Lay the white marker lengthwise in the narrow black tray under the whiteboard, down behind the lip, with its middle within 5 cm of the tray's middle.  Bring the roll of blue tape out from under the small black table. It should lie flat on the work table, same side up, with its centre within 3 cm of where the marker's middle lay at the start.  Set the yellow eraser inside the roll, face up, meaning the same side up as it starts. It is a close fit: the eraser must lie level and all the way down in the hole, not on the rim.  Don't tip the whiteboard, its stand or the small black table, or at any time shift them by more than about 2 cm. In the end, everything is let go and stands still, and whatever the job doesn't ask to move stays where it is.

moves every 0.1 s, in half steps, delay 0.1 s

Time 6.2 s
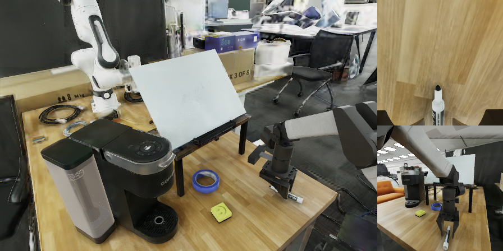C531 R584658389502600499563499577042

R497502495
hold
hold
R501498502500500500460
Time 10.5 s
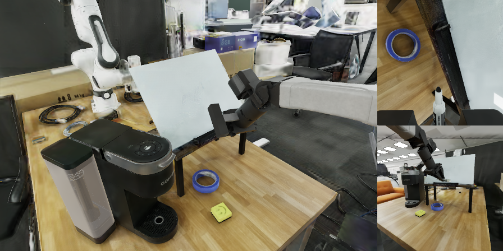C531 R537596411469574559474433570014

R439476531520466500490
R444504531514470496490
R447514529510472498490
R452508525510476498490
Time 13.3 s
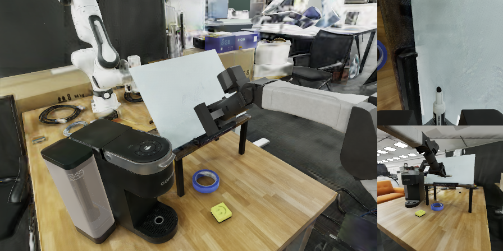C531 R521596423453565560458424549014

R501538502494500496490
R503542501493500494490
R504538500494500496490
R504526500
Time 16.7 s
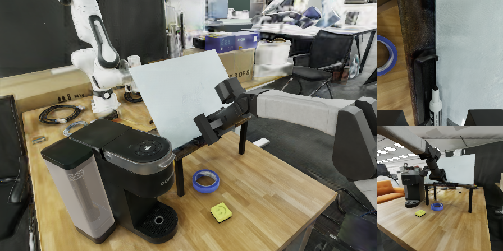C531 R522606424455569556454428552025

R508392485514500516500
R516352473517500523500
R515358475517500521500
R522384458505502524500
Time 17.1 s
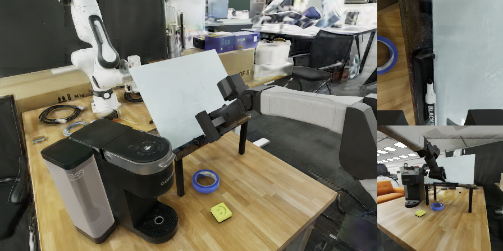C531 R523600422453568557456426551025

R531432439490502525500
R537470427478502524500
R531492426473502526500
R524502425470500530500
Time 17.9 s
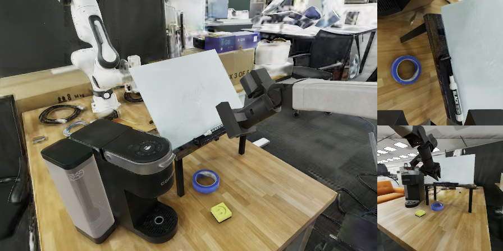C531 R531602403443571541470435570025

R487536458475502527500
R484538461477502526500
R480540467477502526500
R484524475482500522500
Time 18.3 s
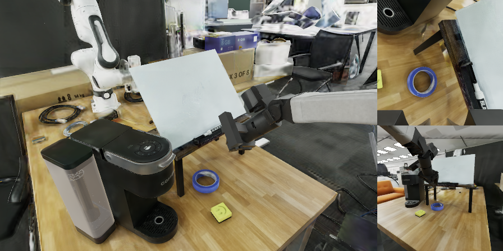C531 R530613397437570532477443579025

R484534476479500521500
R481552478477500522500
R481576474472500520500
R486574476474500515500
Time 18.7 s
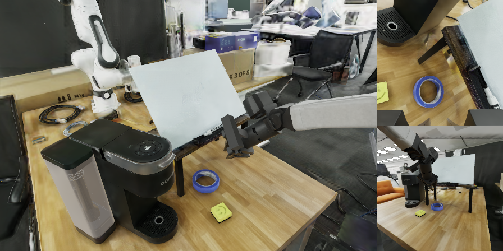C531 R527619395430566526483448584025

R485580478471500514500
R481572489473500517500
R481570493475502518500
R485568492476502516500
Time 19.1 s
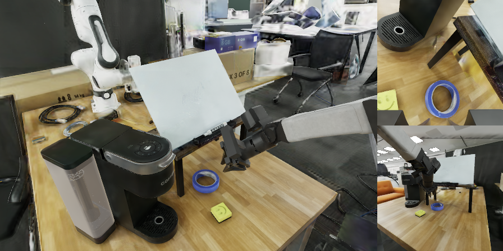C531 R525631393426565518486459590025

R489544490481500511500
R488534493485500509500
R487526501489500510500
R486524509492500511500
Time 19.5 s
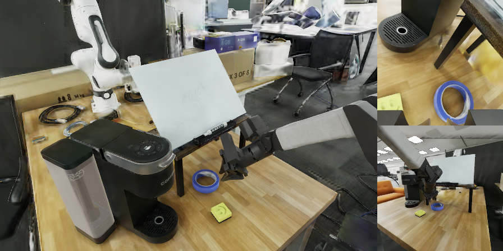C531 R524638392424564513487466593025

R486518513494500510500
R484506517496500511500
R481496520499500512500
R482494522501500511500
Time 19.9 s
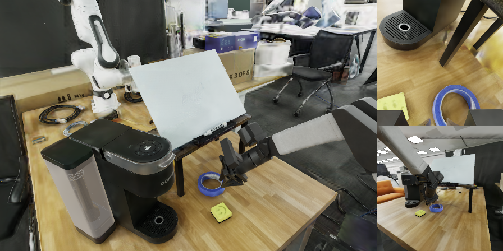C531 R524644391424564509488473595025

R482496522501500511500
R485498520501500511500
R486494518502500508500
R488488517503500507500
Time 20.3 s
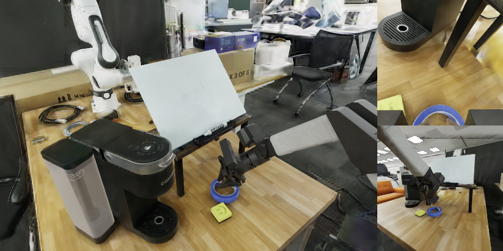C531 R523646392422563507488475596025

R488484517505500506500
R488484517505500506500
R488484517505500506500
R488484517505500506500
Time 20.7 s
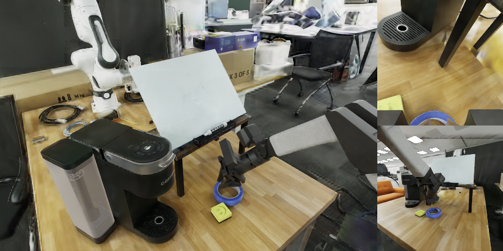C531 R523646392422562507489474596025

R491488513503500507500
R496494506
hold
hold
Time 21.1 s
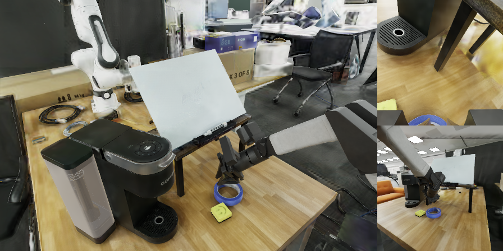C531 R521644394420560508489472596025

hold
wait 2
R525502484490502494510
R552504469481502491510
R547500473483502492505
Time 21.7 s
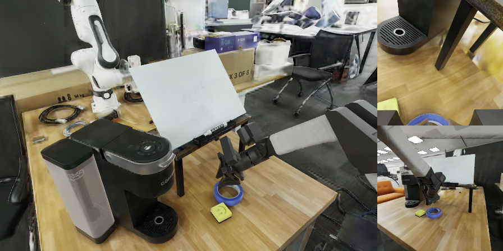C531 R524646392422562505490479597036

R548490475487500495500
R546484467487498495500
R544480462487496495500
R537472471492496497500
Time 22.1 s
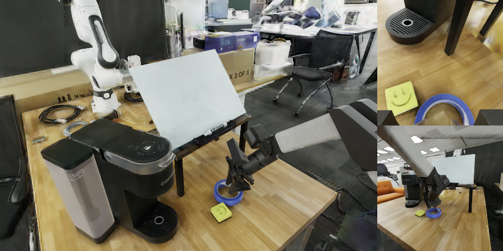C531 R532650388425566498491492599036

R532464478497496499500
R525460482500496500500
R521462483
R518464483502496499500
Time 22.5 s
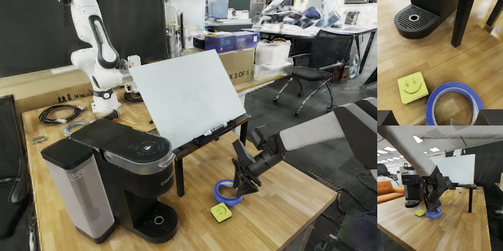C531 R536649386426567495491497600036

R518468483499496498500
R518468483
R517466490503496501500
R514466491
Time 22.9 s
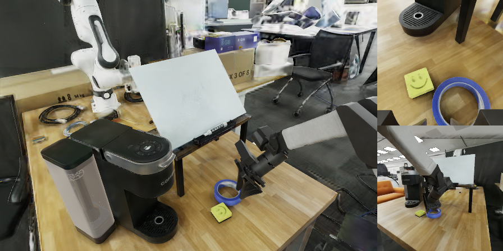C531 R539650383427568492491502600036

R507466492505498502500
R502464495507498501500
R501464493507498501500
R502466495507498501500
R501466493507496501500
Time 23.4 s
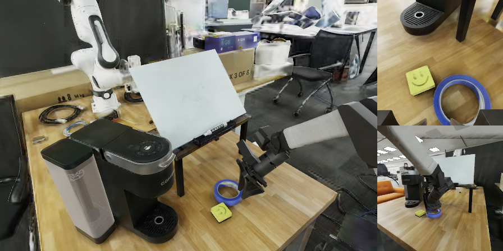C531 R540649383427568492491502600036

R500472496505498502500
R500484496
R502498495
R502506495
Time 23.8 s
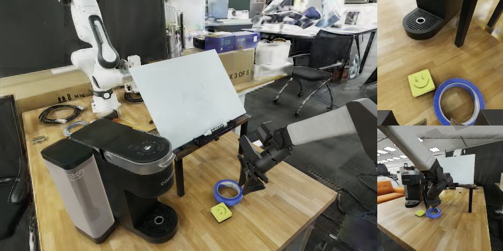C531 R540645383426567494490499600036

R500504496
R501504497
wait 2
R483522497500498496500
R471536494501498493500
R469546495500500491500
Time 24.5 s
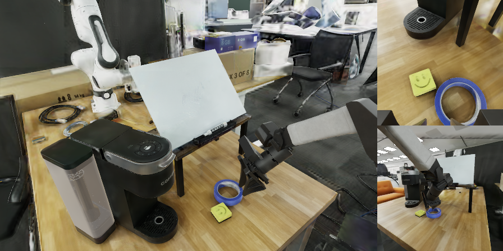C531 R540645383426567493490498599036

R467556491498500490500
R475564490494502487500
R483564492492504488500
R486556498495504489500
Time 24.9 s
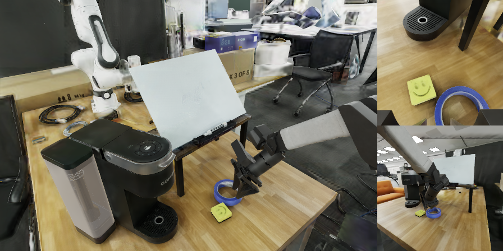C531 R535649381428569493488497599036

R487544501496504491500
R486542502498502492500
R485540505498502492500
R483540506499502494500
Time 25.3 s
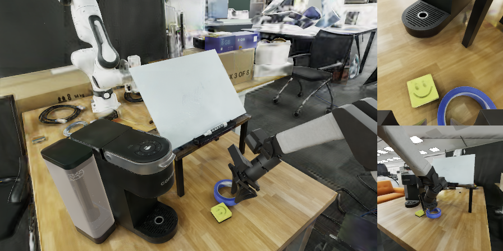C531 R534651380429570492488499599036

R481540507499502494500
R483534510501504493500
R487528510502504495500
R488524512
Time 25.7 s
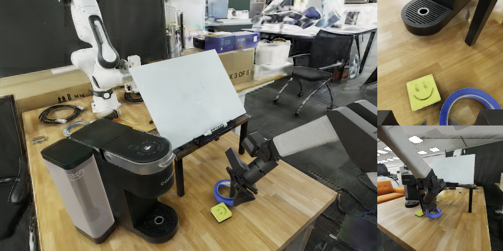C531 R533654380430571492487499599036

R492524511
R493524508
R493524508
R494520507
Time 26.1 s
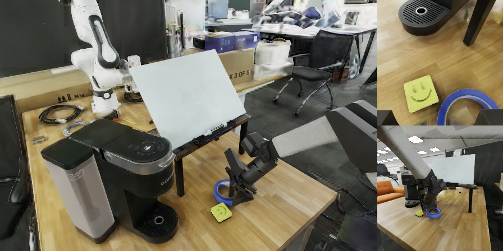C531 R532655380431572493488499599036

R494512507
R496502506
R496496506
hold
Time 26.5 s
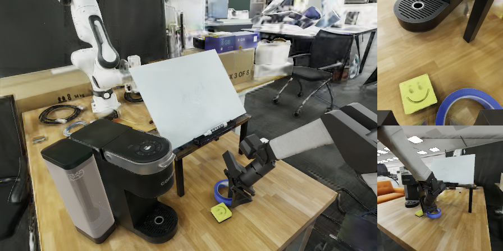C531 R532657381432573493489499599036

hold
hold
R499500498498498501463
R499500498498498501463
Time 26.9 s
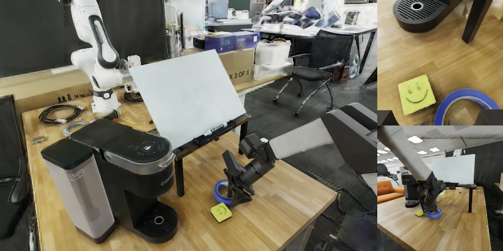C531 R532657381431573494489499599028

R499500498498498501479
R502502495497498499489
R502502495497498499489
R500502496500500500489
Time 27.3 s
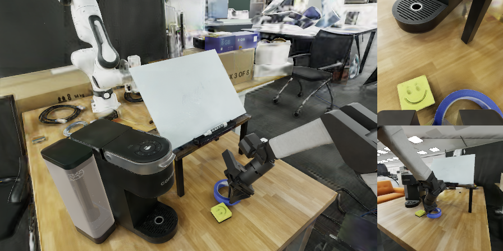C531 R531656382432573493489499599011

R501502497
R502502495
R500502496
R500502496
R502502495
R502502495
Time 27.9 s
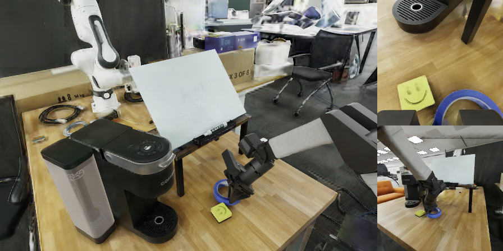C531 R531657382431573493489498599011

R503502496
R503502496
R503502496
R503502496
R503502496
R503502496
R503502496
R512478497497504499490
R522452499497510499490
R541438503498526501490
R556422511501540502490
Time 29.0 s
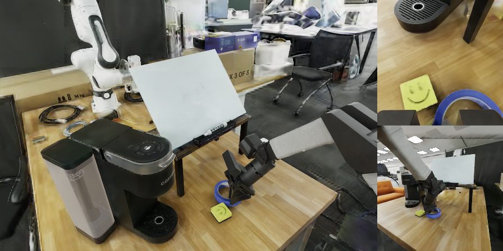C531 R533656379432573493491501600011

R563422526504550503490
R569428538505558502490
R571446537504560500490
R573460528499560498490
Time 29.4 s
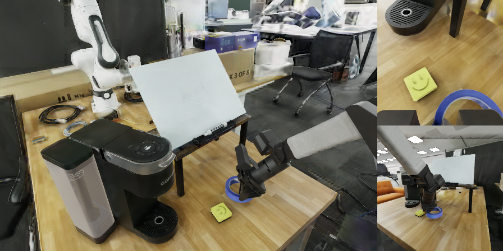C531 R540650380431572508511499599011

R571470524497560499490
R573470528500560500490
R572468530503562501490
R572468530503562501490
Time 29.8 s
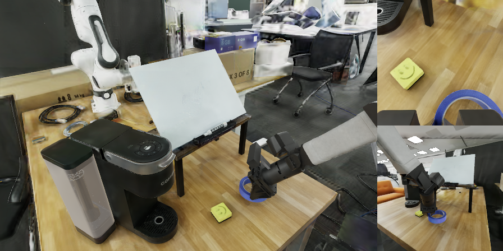C531 R551650380437573527540500592011

R574472529503562501490
R576478530503562501490
R579488531503562501490
R574492531503560501490
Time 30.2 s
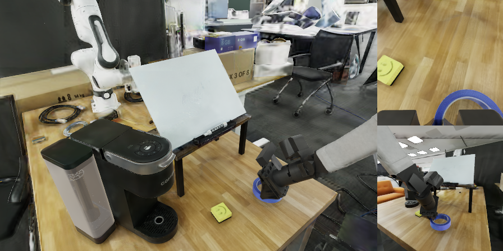C531 R561651382447574542563500578011

R559486527503546501490
R548488526504536500490
R538488529507530501490
R535492528507526501490
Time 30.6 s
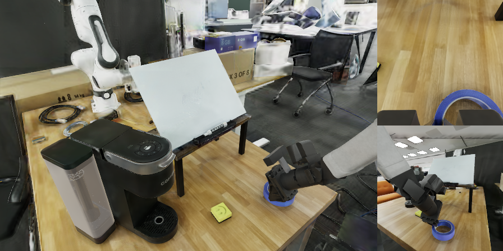C531 R567654382455575549575501566011

R534496521504522500490
R531498519504518500490
R527504516503516501490
R525508515502514499490
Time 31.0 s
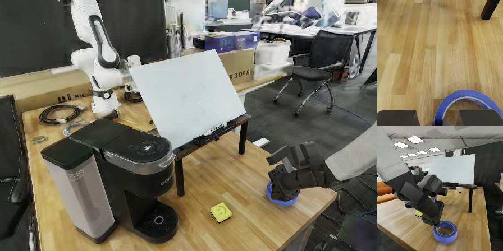C531 R569654384458573554579500561011

R526514512500512500490
R527518510499512498490
R525514510499510498490
R520508510499510498490
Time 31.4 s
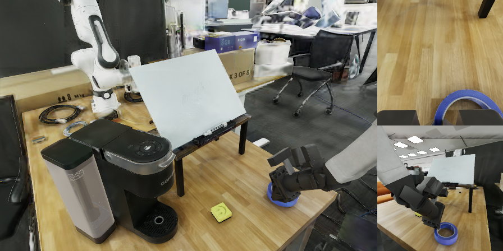C531 R570656384459573555581500559011

R519502513500508500490
R519500513500508500490
R519500511500508500490
R519502511499508498490
R516500510499506498490
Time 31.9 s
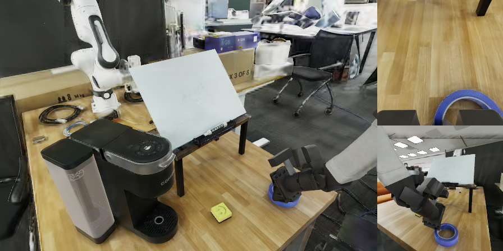C531 R571656384460573556581500558011

R509500509
R508500507
R506500508
R505500506
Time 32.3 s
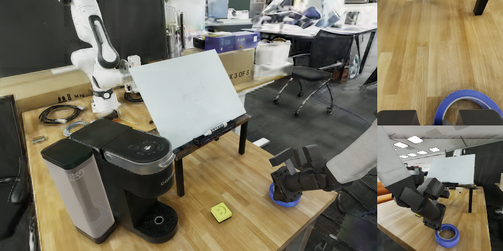C531 R572656385461572556582500557011

R503500505
hold
hold
hold
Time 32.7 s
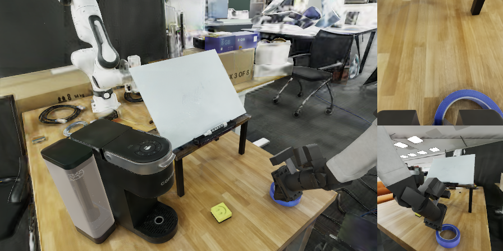C531 R572656385461573557582500557011

hold
R500500500502500499540
R500500500502500499540
R497500499500500500540
R495494498501498502530
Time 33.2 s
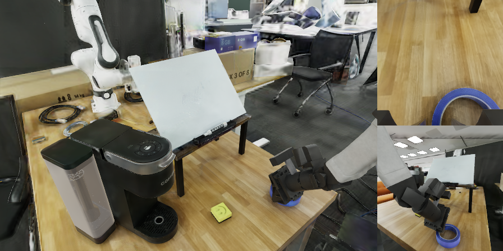C531 R573657386463574557583499555058

R493494499502498504512
R493494499502498504506
R495494498
R495494498
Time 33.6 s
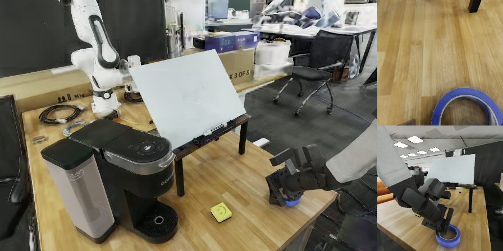C531 R573657386463573557583499555070

R495494498
R492472506508498503500
R491448513513498505500
R477412517519498507500
R466384521523500507500
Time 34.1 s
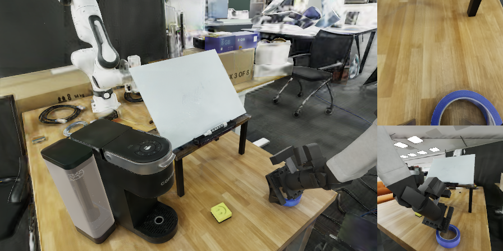C531 R573654387463571559583498555070

R446408499510504502500
R426442479496504495500
R417468470488508493500
R421470473487512491500
